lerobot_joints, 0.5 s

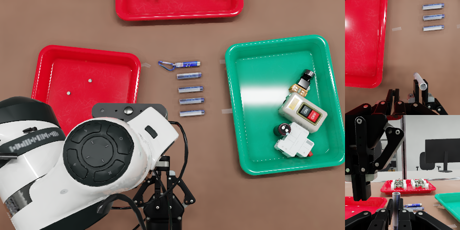R joints 56 47 32 -115 -107 74 155, 306 15 142, 100 -1 -2, -1 -100 -4, 13. L joints -28 12 -28 -123 4 132 -57, 304 63 171, -3 0 -100, -3 -100 0, 8. Camera 307 -18 865, 14 2 -99, -2 -100 -2
{"right_j1.pos": 56.4, "right_j2.pos": 46.9, "right_j3.pos": 32.1, "right_j4.pos": -114.6, "right_j5.pos": -107.5, "right_j6.pos": 74.5, "right_j7.pos": 154.6, "right_grip.pos": 14, "left_j1.pos": -28.0, "left_j2.pos": 11.6, "left_j3.pos": -27.8, "left_j4.pos": -123.3, "left_j5.pos": 4.1, "left_j6.pos": 131.9, "left_j7.pos": -57.1, "left_grip.pos": 9}

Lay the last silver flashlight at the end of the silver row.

{"right_j1.pos": 56.8, "right_j2.pos": 51.5, "right_j3.pos": 31.8, "right_j4.pos": -112.0, "right_j5.pos": -109.3, "right_j6.pos": 71.9, "right_j7.pos": 153.2, "right_grip.pos": 0, "left_j1.pos": -29.7, "left_j2.pos": 16.1, "left_j3.pos": -26.9, "left_j4.pos": -120.1, "left_j5.pos": 8.7, "left_j6.pos": 133.5, "left_j7.pos": -61.4, "left_grip.pos": 1}
